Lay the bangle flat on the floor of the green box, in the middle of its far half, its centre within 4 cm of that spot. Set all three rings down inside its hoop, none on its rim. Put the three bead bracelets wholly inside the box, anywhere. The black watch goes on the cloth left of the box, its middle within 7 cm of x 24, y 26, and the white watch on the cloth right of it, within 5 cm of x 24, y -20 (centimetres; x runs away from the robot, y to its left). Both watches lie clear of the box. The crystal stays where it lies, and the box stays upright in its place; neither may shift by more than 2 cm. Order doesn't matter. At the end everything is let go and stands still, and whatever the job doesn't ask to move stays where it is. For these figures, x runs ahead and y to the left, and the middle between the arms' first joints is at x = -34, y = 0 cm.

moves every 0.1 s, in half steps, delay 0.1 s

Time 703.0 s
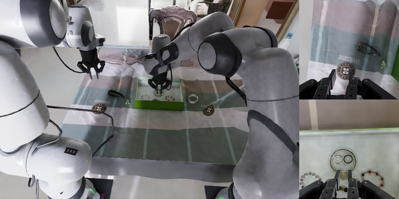C546 R520694454503600499600497492018e562565363 L431658444500600499599501511030e435536338

R493516518503496507490
R493516518501496508490
R494514513501496506490
R496510511
R495504505
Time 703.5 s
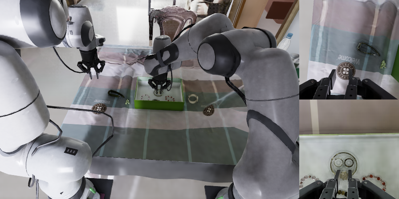C546 R520696456501600500600499494018e562567364 L431658444500600499599501511030e435536338

R494500501
R494496499
R495496497
R497498496
